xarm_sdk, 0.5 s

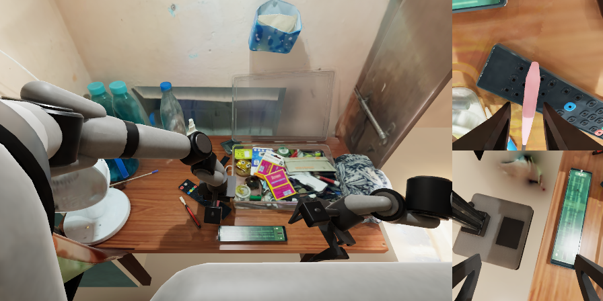R 275 -115 113, -15 62 -77, 97 25 1, 89. L 439 81 20, 11 -2 -99, 11 99 0, 30. Base. Camera 65 61 619, 70 -1 -72, -1 -100 0
right.set_servo_cartesian([274.7, -115.1, 113.0, 179.5, -39.5, 104.7])
right.set_gripper_position(844)
left.set_servo_cartesian([439.4, 80.6, 20.4, -179.8, 6.2, 173.6])
left.set_gripper_position(285)
base.move(0.0, 0.0, 0.0)

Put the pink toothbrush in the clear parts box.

right.set_servo_cartesian([274.7, -115.0, 113.2, 179.6, -39.5, 104.6])
right.set_gripper_position(842)
left.set_servo_cartesian([439.0, 78.1, 20.1, -179.8, 6.2, 173.6])
left.set_gripper_position(0)
